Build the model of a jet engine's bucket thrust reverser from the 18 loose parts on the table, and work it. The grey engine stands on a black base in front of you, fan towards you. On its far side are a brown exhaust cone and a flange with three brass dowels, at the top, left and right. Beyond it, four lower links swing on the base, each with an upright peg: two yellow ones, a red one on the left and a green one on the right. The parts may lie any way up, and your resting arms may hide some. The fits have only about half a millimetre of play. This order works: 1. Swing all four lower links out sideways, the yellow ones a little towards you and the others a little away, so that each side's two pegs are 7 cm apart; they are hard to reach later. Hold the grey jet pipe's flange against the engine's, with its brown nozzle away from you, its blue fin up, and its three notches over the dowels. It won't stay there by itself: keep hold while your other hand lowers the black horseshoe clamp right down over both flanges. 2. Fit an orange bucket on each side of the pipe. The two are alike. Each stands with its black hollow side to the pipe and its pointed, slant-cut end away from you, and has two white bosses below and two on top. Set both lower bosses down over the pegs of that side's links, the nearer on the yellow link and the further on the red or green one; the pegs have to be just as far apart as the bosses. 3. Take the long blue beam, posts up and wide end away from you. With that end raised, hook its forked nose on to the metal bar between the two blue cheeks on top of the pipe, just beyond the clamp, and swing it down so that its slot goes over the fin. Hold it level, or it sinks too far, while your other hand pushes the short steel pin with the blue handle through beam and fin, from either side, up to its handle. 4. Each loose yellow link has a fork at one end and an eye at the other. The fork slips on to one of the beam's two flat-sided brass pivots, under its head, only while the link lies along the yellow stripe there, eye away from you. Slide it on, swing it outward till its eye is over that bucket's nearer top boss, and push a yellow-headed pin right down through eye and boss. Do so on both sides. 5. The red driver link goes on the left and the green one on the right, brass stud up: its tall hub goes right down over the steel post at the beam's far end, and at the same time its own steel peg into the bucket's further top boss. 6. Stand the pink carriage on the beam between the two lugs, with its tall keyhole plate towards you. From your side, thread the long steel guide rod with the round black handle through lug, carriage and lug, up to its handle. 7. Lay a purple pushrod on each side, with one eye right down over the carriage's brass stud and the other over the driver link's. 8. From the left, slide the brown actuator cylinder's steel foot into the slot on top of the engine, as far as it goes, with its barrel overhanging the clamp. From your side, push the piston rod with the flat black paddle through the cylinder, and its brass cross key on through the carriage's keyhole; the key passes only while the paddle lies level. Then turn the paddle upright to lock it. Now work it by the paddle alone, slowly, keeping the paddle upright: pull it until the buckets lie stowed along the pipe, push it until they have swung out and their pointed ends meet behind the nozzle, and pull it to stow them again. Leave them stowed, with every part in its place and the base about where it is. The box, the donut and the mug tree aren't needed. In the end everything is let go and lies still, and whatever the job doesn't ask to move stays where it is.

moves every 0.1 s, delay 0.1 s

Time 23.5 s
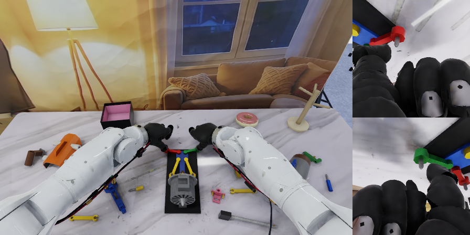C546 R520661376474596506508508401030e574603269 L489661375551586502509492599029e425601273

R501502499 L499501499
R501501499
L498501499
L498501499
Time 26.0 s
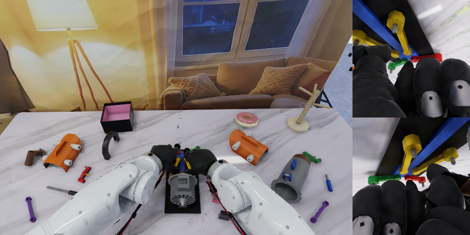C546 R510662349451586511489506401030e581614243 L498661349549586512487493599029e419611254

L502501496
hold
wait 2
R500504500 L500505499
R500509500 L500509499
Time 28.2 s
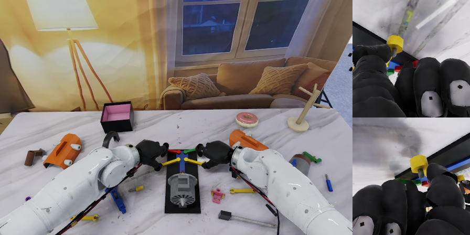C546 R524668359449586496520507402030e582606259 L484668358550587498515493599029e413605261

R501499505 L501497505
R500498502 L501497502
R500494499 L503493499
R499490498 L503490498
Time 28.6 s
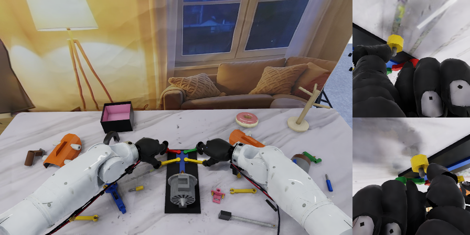C546 R525666361450587495521507403030e582605261 L484666359550587497518494598029e413604263

R500486497 L502486498
R500484497 L501483498
R500489499 L501488499
R500496500 L501495500
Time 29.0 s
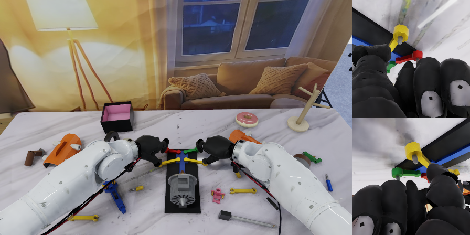C546 R524662360450587496521507403030e584605259 L484662359550587497518494598029e412603262

hold
hold
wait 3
R500488500500500500515 L500487500500500499516
R500475500500500500515 L500474500500500499516
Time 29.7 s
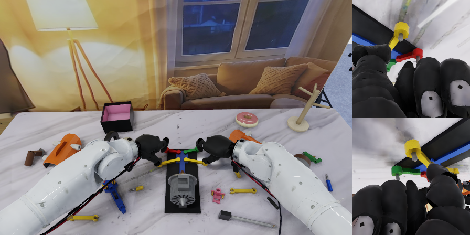C546 R524660360450587495521506402035e585604259 L485660358550586496517494598036e410602262

R503459499498498505508 L496458501497502495508
R506452496496498509500 L493449500493504490500
R512448496496498510500 L487444501492504488500
R512447494496498511500 L485445500492505488500
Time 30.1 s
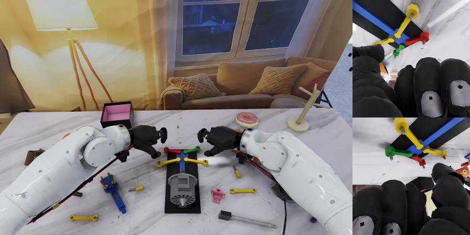C546 R526645358443581490522503403041e590602257 L483645357559580487521501598042e406599263

R515450492495498511500 L482446499491505488500
R517450490495498511500 L479446498491504488500
R520452489495498510500 L475449497492504488500
R522453488495498510500 L474451496492505488500
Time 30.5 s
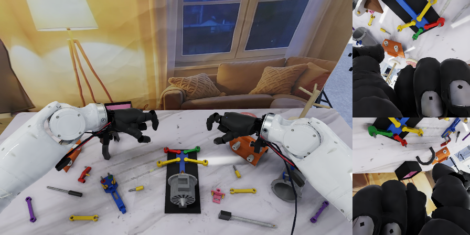C546 R531624354430569481525499403042e597598255 L477623354571564471530510595042e401594264

R524456486495498510500 L470454495491504488500
R526458484495498510500 L468454494491504488500
R529461482494498510500 L466460492491504489500
R531462480494498510500 L465464491491504489500
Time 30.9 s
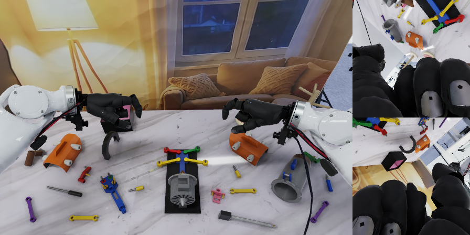C546 R541606347420554473529495404042e604592251 L466605350578545457540518590042e397588265

R527472483496499508500 L471477494495502494500
R521483487497499505500 L480489497
R515489489497499504500 L487494497
R513490492498500503500 L490495497
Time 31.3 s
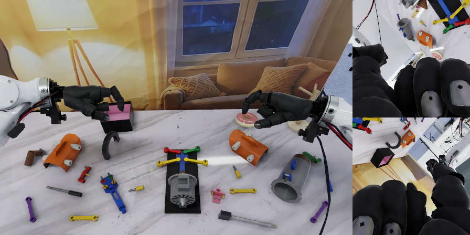C546 R551594340415542468532493406042e610587246 L456596347580536452544520588042e394585265

R509495495 L494497498
R507497496 L497498499
R507497495
R507497495
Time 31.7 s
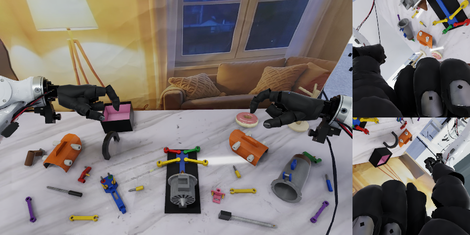C546 R554592338415541468532492406042e612586244 L454595347580536452544520588042e393585264

R506498496
R505498496
R506497496
R506498496
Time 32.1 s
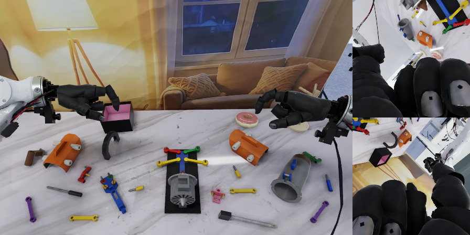C546 R556591337415541468532492406042e614584242 L454595347580536452544520588042e393585264

R503499497
hold
hold
hold
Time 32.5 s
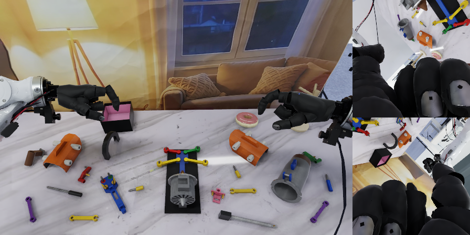C546 R557591336415541467532492406042e614584242 L454595347580536452544520588042e393584264

hold
R506501514500503502480
R512503526500507503480
R513505526503507495492
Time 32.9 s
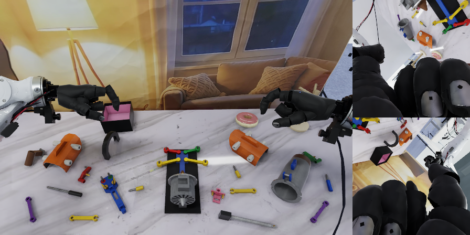C546 R559591339413540470529493405029e614584243 L454595347580536452544520588042e393584264

R511505520505504487500
R511503517506503484500
R512505516506503483500
R514507514507503483500
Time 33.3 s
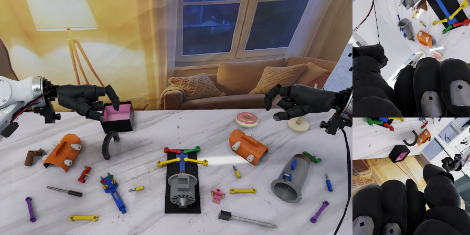C546 R564594347421557479522494403024e613583247 L454595347580536452544520588042e393584264

R514508513507502483500
R514510512507501482500
R514510511507500482500
R515512510507499482500
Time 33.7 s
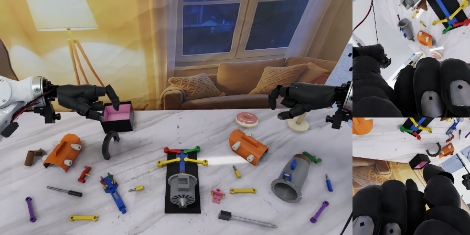C546 R571599352438577487518498402024e613581249 L454595347580536452544520588042e393584264

R516514509507498482500
R516517507506497483500
R516518506505496483500
R515520505505495483500
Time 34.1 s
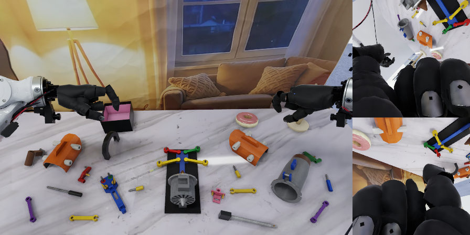C546 R579607355464593494522502403024e613580250 L454595347580536452544520588043e393584264

R515521504506495483500
R514522501504493484500
R512523499501491484500
R512523499501490484500
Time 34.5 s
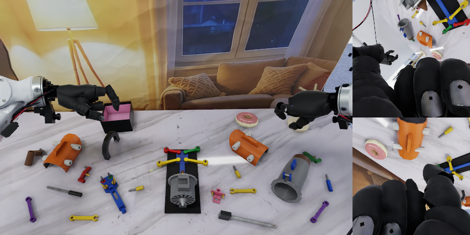C546 R585615356486599497531502405024e612581251 L454595347580536452544520588043e393584264

R511522499502490485500e502493504
R509521498500489486500e502490506
R510520496497488485500
R509518497497488485500
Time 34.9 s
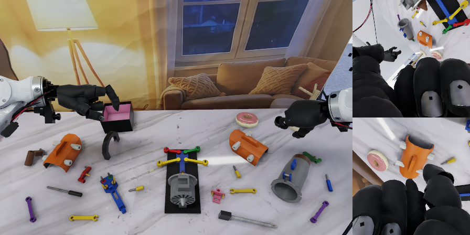C546 R589624355508600498545494411024e612578253 L454595347580536452544520588043e393584264

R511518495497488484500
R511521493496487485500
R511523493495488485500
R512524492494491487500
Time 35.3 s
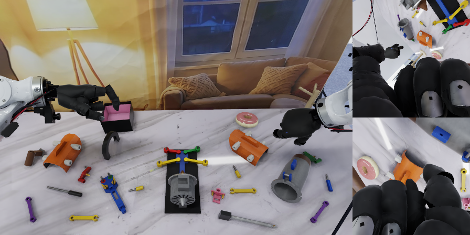C546 R592632353529596497558480421024e614568258 L454595347580536452544520588043e393584264

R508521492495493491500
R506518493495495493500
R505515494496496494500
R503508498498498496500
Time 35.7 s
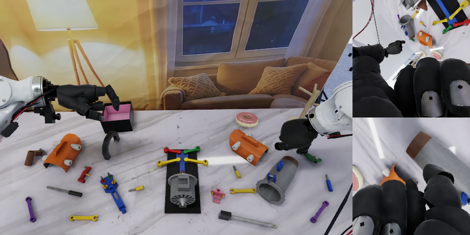C546 R596641349542591493562466429024e613564262 L454595347580536452544520588043e393584264

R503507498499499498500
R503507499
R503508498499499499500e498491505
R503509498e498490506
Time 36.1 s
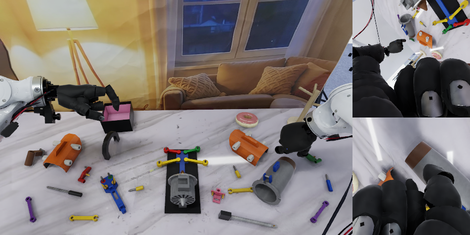C546 R596643349543590493562465430024e612564263 L454595347580536452544520588043e393584264

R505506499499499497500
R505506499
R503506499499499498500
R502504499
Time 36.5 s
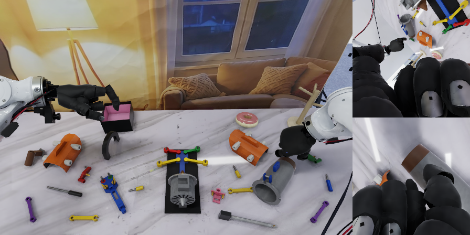C546 R598646348545589492562463431024e612561264 L454595347580536452544520588043e393584264

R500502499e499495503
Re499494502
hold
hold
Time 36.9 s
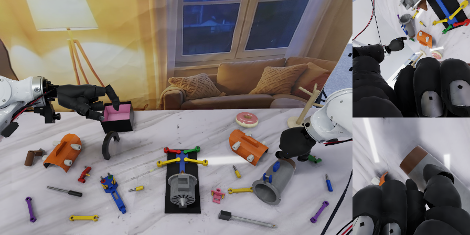C546 R598647348546589492562462432024e611561265 L454595347580536452544520588043e393584264

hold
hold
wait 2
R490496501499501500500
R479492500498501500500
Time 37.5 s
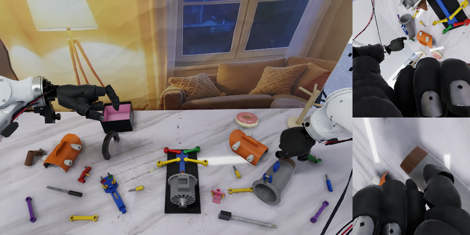C546 R597647348546588491562461431024e611560265 L454595347580536452544520588043e393584264

R472492500497500500500
R475494501
R479496501498500500500e494491509
R483496500e494489509
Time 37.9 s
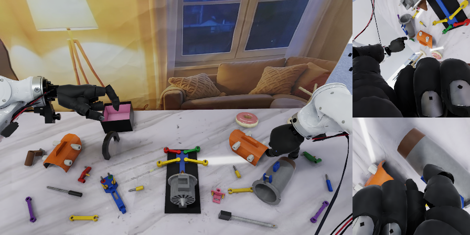C546 R587644348544589487561459432024e609559268 L454595347580536452544520588043e393584264

R489497500498500499500
R492498500
R495502500
R497505498
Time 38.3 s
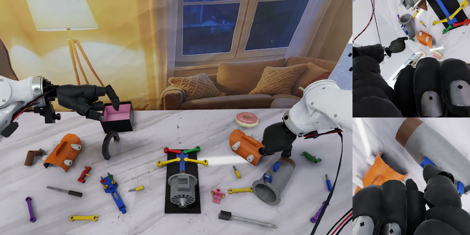C546 R583643348545588485560458432024e608557270 L454595347580536452544520588043e393584264

R497507497e497495504
R497509496e496494505
R498507498499500499500
R498503499
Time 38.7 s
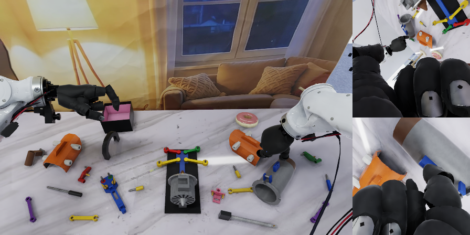C546 R582646347545588485560457432024e607556271 L454595347580536452544520588043e393584264

hold
hold
hold
R505506498501500501500
R508511496503500503500
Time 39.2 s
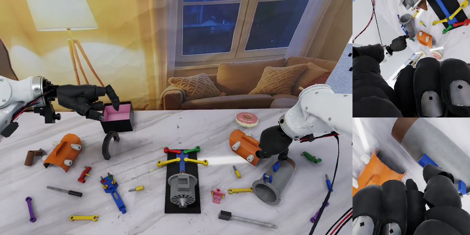C546 R582647348545588486561458432024e607556271 L454595347580536452544520588043e393584264

R510515494502501503500
R508514494
R507512496501500501500
R505508497
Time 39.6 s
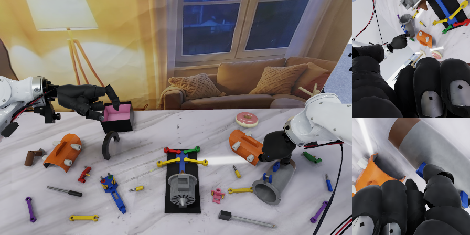C546 R585651346542590488562462431024e608557269 L454595347580536452544520588043e393584264

R504507496e498495503
R503507498e497495505
R505507499
R503504500
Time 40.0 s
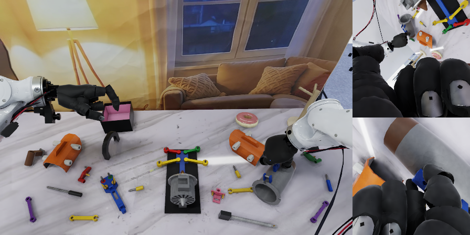C546 R586654345542590488562462431024e608557270 L454595347580536452544520588043e393584264

R500504497499500500489
R497505495499500500489
R497505495500500500483
R498504496500499500488
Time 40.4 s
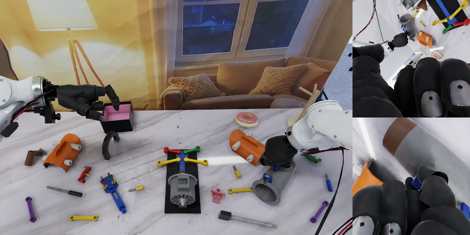C546 R586655345542590488561462431011e608557270 L454595347580536452544520588043e393584264

R500502497e499496502
R500502498e498496503
R501502498
R501502498
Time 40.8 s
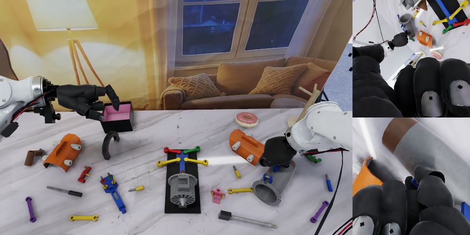C546 R586655345542590489562463431008e608556270 L454595347580536452544520588043e393584264

R500502498
R500502498
R501502498
R501501498
R501501498
R501501498
R501501498
R500501498
R500501498
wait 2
R501496499
R501491499
R496476502501498501496
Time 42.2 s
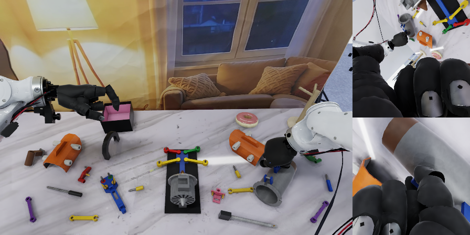C546 R587655343543590487562461432007e609555269 L454595347580536452544520588043e393584264

R490463507502496502496
R474457514505491505496
R461457519507487507496
R458467518506487507496
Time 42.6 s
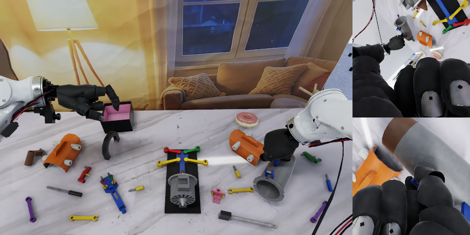C546 R581644345540591493569465437007e609552269 L454595347580536452544520588043e393584264

R462476517505488505496e488488514
R465481516504489504496e486488515
R480487512503494502496
R479490512503494503496
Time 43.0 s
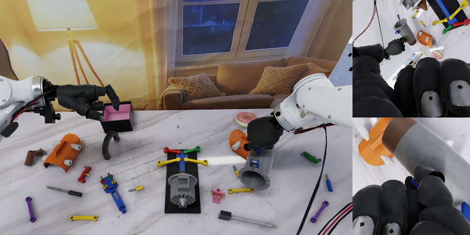C546 R566636350534594504581473447007e606548273 L454595347580536452544520588043e393584264

R472490513504492504496
R463489515504490505496
R476492511503494503496e486491512
R477494511503494503496e485491513
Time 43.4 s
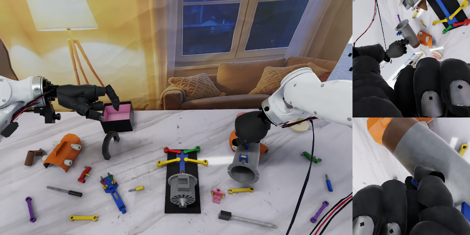C546 R556634354529595511587479456007e601548277 L454595347580536452544520588043e393584264

R473494513504491503496
R464493516504490504496
R476495510503494503496
R476496510503494503496
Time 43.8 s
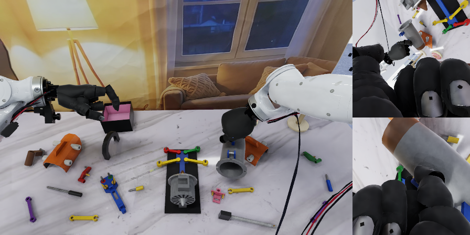C546 R546633358523596517592484465007e594547283 L454595347580536452544520588043e393584264

R470498512504491504496
R461498514504490505496
R476497509502494503496e481498511
R476499509503494503496e480499510
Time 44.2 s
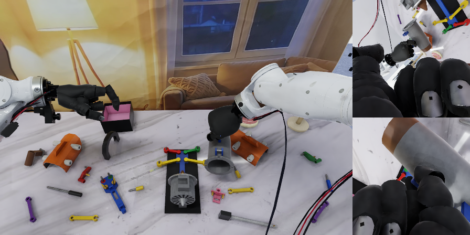C546 R534633361516596522596489475007e587549287 L454595347580536452544520588043e393584264

R472501512504491503496
R463502512504490504496
R477501508503494503496
R477503506503494503496
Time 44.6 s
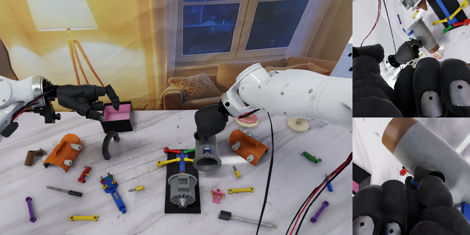C546 R522635364509596528599495487007e576552292 L454595347580536452544520588043e393584264

R471506507503492504496
R462509506503490504496
R466513503503493503496
R470515500502496502496
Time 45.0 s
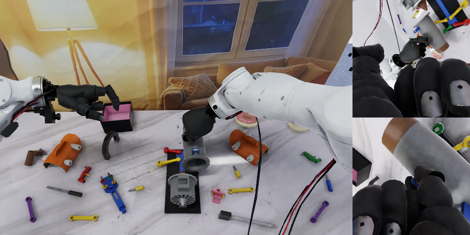C546 R512638366502595532600499497007e568556294 L454595347580536452544520588043e393584264

R475513497
R485506491
R494501487
R498497489
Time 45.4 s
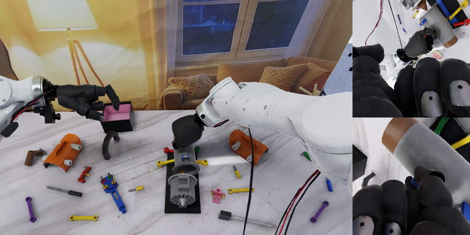C546 R505645363501595532600499499007e564560294 L454595347580536452544520588043e393584264

R497495492
R497495493
R497495493
R496494495
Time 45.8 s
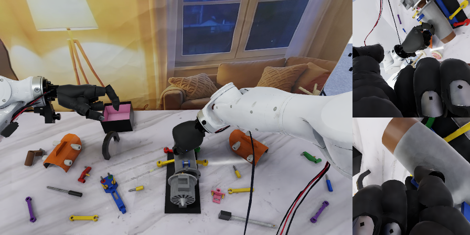C546 R505645358501595532600499500007e569558294 L454595347580536452544520588043e393584264

R496494498
R497495498
R498495497
R498496496
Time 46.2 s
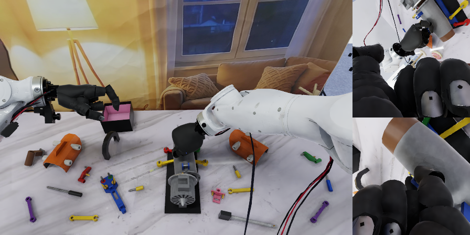C546 R505645356501595532600499500007e571557293 L454595347580536452544520588043e393584264

R497496498
R497495501
R498495502
R498494503
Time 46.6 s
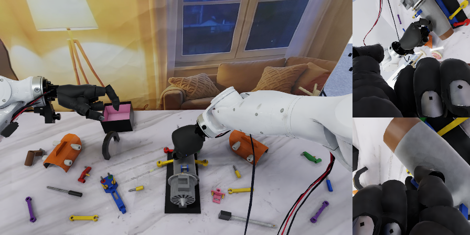C546 R505646354501595532600499500007e573557293 L454595347580536452544520588043e393584264

R498494503
R498495503
R498496502
R498497501
R499498501
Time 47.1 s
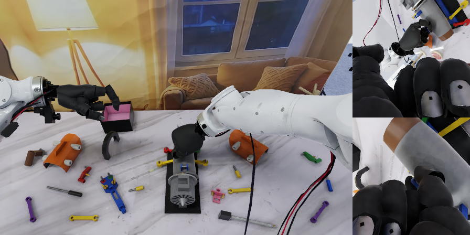C546 R505645355500594533600500500007e573556293 L454595347580536452544520588043e393584264

hold
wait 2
R499497503499502502497
R499493506499505504497
R500496503499504503497
